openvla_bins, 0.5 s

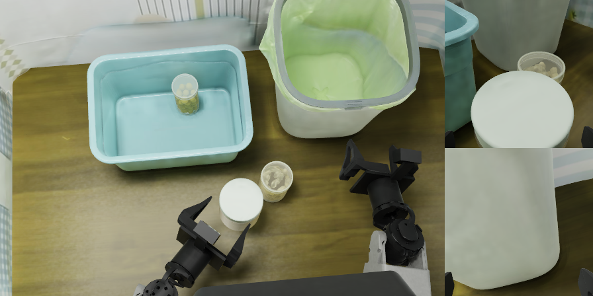R 294 1 1139, -6 -79 61, 95 14 27, 89. L 9 131 1125, 58 -67 47, 80 58 -16, 89. Camera 1273, 0 -27 -96

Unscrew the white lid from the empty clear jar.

128 128 128 128 128 128 253 132 127 134 128 128 128 252
